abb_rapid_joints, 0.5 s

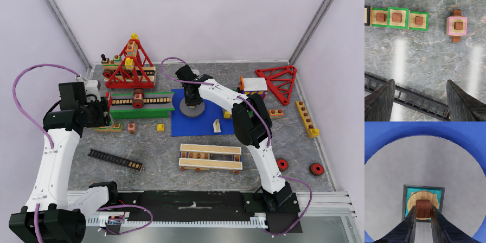R joints 36 135 112 -41 15 27, 446 -13 41, 50 5 -87, 10 -100 0, 13. L joints 6 61 61 -50 1 2, 267 330 201, 64 4 -77, 6 -100 0, 45. Camera -110 4 850, 49 3 -87, 1 -100 -3
T_ROB_R: MoveAbsJ [35.8,135.0,111.8,-40.9,15.2,27.3], vmax, fine, tool0;
T_ROB_R: g_MoveTo 12.6;
T_ROB_L: MoveAbsJ [6.1,61.0,61.2,-49.9,1.4,1.6], vmax, fine, tool0;
T_ROB_L: g_MoveTo 44.7;

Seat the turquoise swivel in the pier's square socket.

T_ROB_R: MoveAbsJ [35.7,135.4,112.0,-41.7,14.8,26.8], vmax, fine, tool0;
T_ROB_R: g_MoveTo 0.0;
T_ROB_L: g_MoveTo 45.3;
